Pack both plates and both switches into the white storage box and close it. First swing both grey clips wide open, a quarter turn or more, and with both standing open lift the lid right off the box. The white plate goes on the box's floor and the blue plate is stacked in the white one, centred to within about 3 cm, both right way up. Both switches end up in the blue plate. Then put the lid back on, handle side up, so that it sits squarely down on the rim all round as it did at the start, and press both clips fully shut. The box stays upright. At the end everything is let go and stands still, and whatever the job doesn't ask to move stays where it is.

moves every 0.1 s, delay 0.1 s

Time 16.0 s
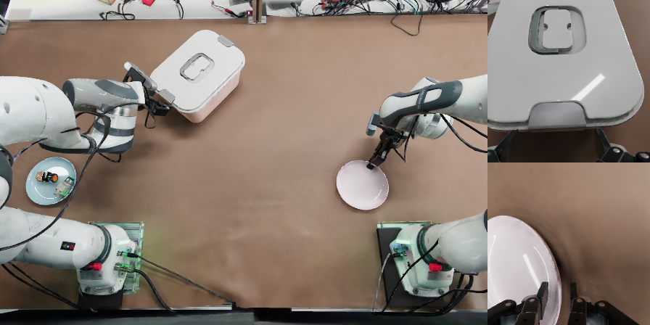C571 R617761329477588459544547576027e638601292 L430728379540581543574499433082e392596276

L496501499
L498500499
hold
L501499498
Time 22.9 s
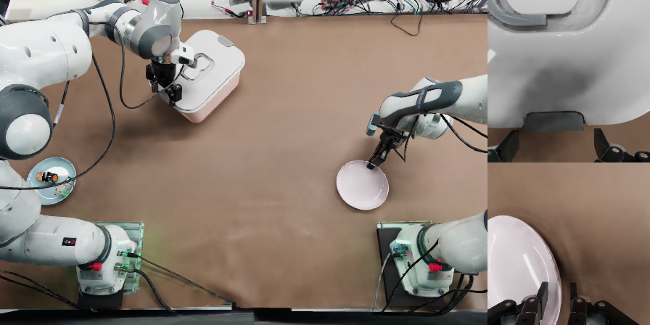C571 R617761329477588459544547576027e638601292 L429726378476593471575499434081e395609304

L500498503
L500497502
L500498501
hold
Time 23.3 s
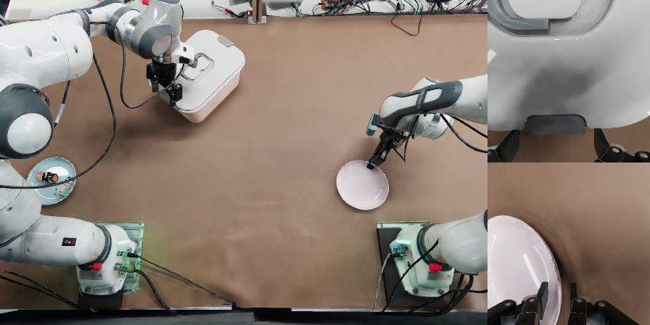C571 R617761329477588459544547576027e638601292 L430726379476593472575500434081e395609304

hold
hold
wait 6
L500499499500500500472
L500499499500500500472
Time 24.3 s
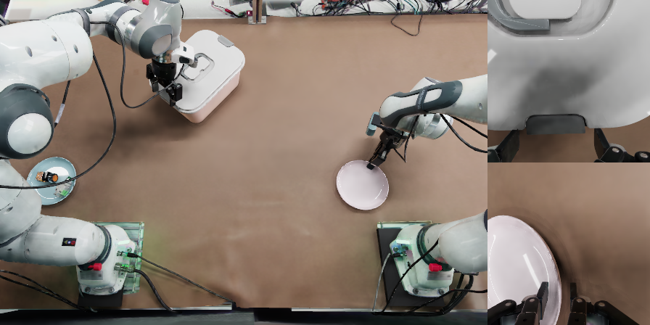C571 R617761329477588459544547576027e638601292 L430726379476593471575500434080e395609304

L500499500500500500474
L502500499500500499490
L502500499500500499489
L502500499500500499489
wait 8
L501500499502500498490
L501501499504500496490
L501501498508500493490
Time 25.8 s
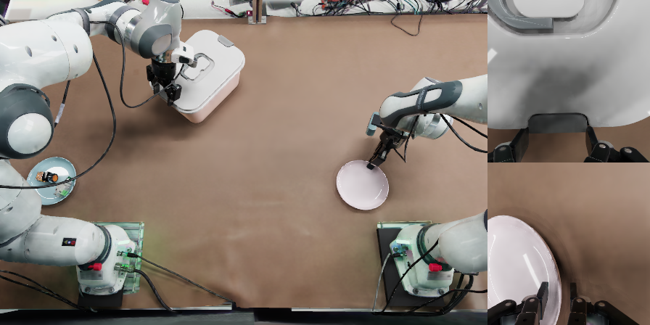C571 R617761329477588459544547576027e638601292 L429725379475593472575500434064e395609303

L500502498511500489490
L500503498515500486490
L500503497518500484490
L500503497519500483490
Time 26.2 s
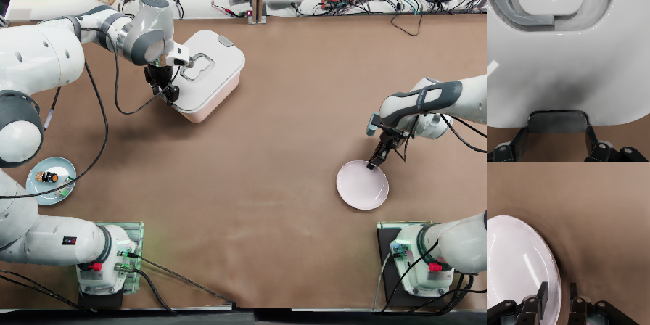C571 R617761329477588459544547576027e638601292 L429726379483596480575500434064e393605298

L500504497520500482490
L499504497519501483490
L498503497518502484490
L497503497516502486490
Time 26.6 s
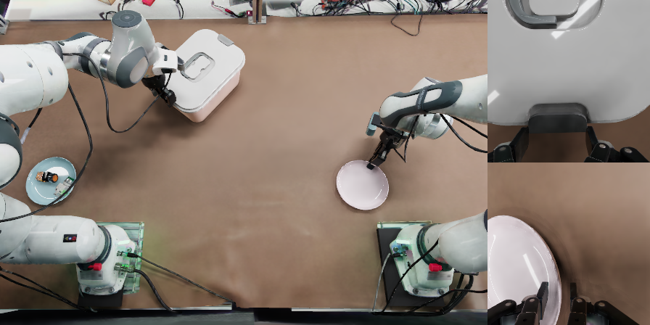C571 R617761329477588459544547576027e638601292 L429727379501600501576500435064e391598285

L498503497515502487490
L498503497514502489490
L498503497512502490490
L498502497510502493490
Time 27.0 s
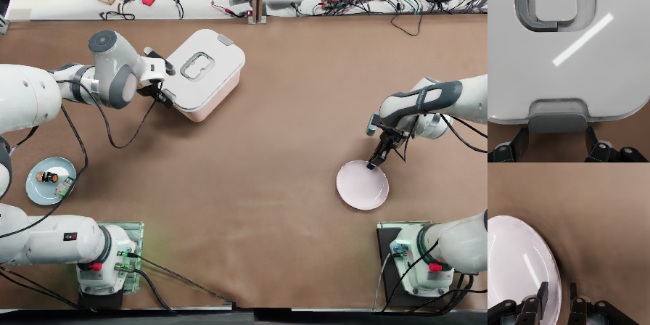C571 R617761329477588459544547576027e638601292 L429727379513598514576499435064e390596278

L498502497508502494490
L498501498505502497490
L498501498503502499490
L498500498
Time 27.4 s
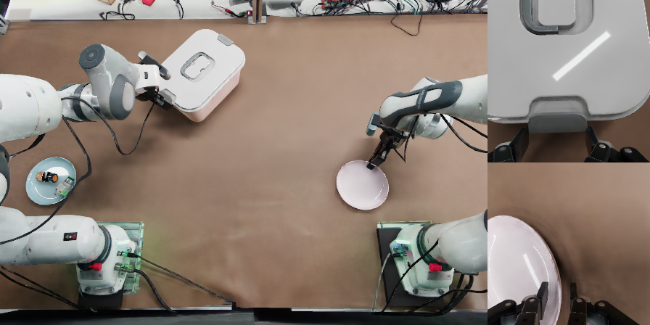C571 R617761329477588459544547576027e638601292 L429728378519596522576499435064e391596276

L498500498
L498500498
L498500498
L498500498
L498500498
L498500498500502500518
L498500498500502500518
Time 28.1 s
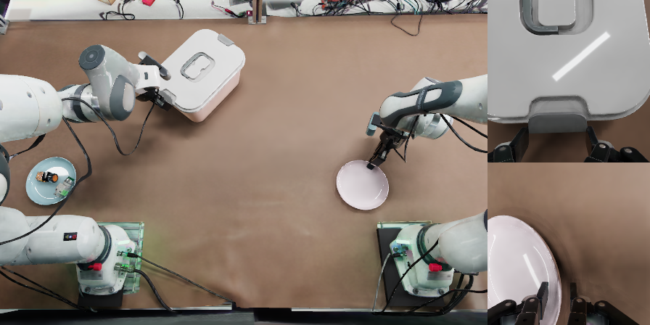C571 R617761329477588459544547576027e638601292 L429728378519596522576500435064e391596276

L498500498500502500518
L498500498500501500507
L498500498
L498499499
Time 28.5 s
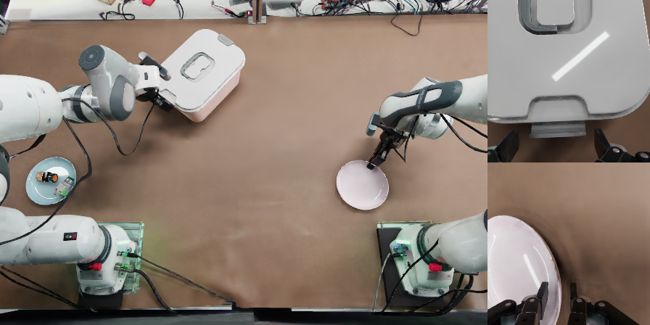C571 R617761329477588459544547576027e638601292 L429728378519596522576499435082e391596276

L498499500
L499498500
hold
hold
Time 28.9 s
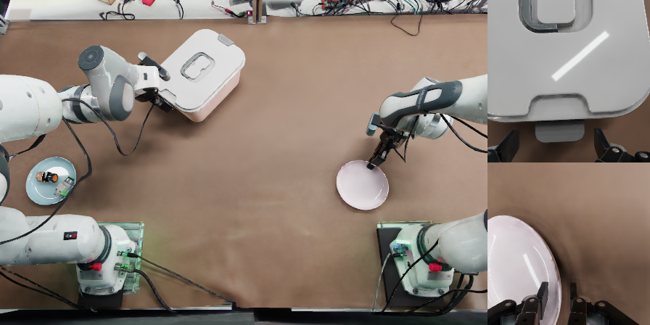C571 R617761329477588459544547576027e638601292 L429728378519596521576500434081e391596276

hold
hold
hold
hold
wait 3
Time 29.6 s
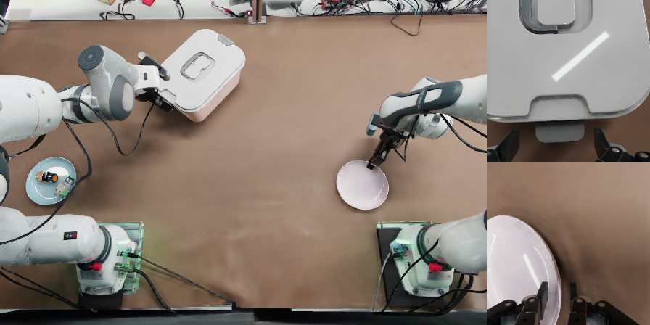C571 R617761329477588459544547576027e638601292 L429728378519596522575500434081e391595275

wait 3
L499493498
L499484498
L499472497
L498463498
L500466502501500499500
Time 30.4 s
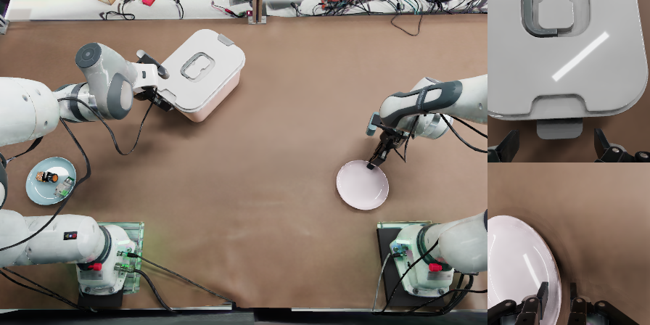C571 R617761329477588459544547576027e638601292 L429724377519596522575500434081e391595272

L503472506
L512483517504500496500
L520492527505500494500
L535498544509501491500
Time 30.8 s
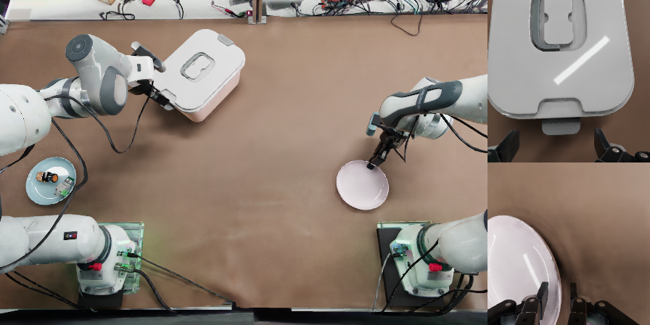C571 R617761329477588459544547576027e638601292 L429715378520595525576501435081e392594266

L548502558513501488500
L561508572515501486500
L567514580515501485500
L570518586516501484500
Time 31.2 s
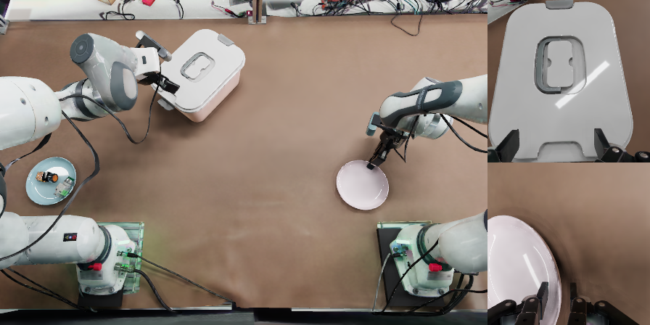C571 R617761329477588459544547576027e638601292 L441711391530587538576502435081e392595273

L570519589516500484500
L564519587515499484500
L557517584514498484500
L545515577511498485500
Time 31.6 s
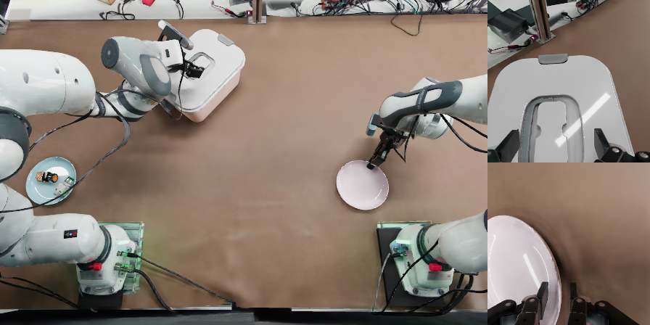C571 R617761329477588459544547576027e638601292 L461712409542575551575504434081e392604296

L536514569509497486500
L526512556507497489500
L520510545506497492500
L512509531505498494500
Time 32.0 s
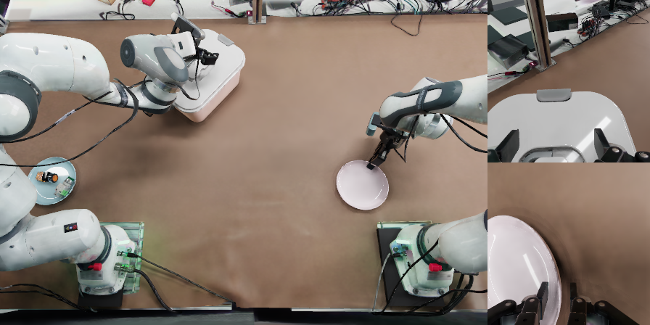C571 R617761329477588459544547576027e638601292 L471714424549565558576501435081e386617315

L506507522503499496500
L502507517502499497500
L500507515
L500507514
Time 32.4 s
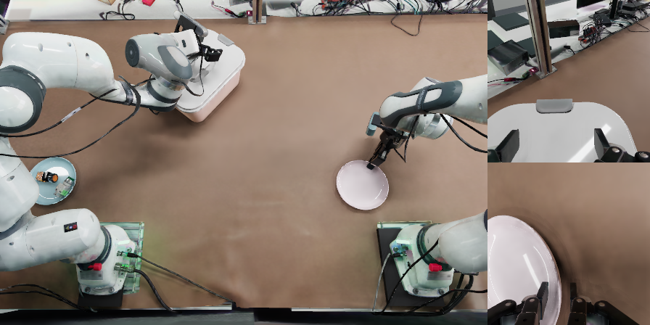C571 R617761329477588459544547576027e638601292 L474714428550563559576500436081e384622319

L500508513
L500509511
L501511508
L501510504
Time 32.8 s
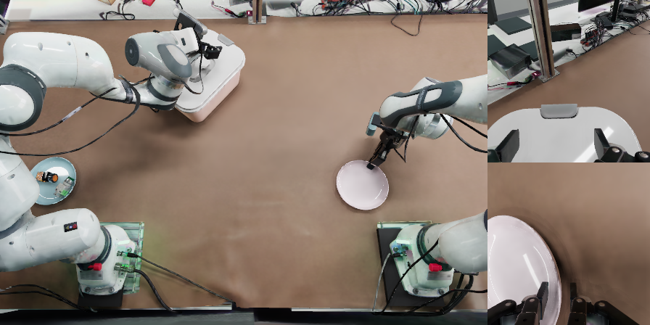C571 R617761329477588459544547576027e638601292 L473714430551561561577501436081e384624320

L502507500
L502502498
L501499498
L500497498
